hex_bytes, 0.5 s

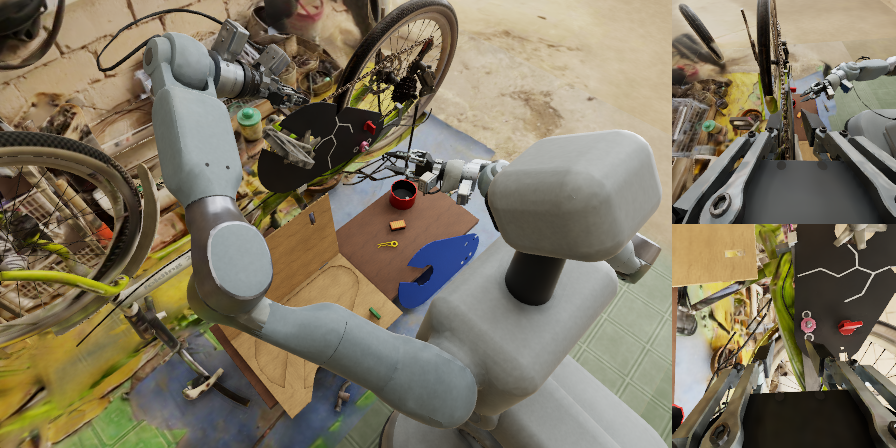R 145 923 812, -92 12 37, -7 -99 15, 45. L -75 622 723, 58 65 50, 65 0 -76, 26. Camera 1436, 0 84 55, 100 0 0

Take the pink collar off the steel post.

83C9728F06BE87C6C98B0800800800800800800BE6
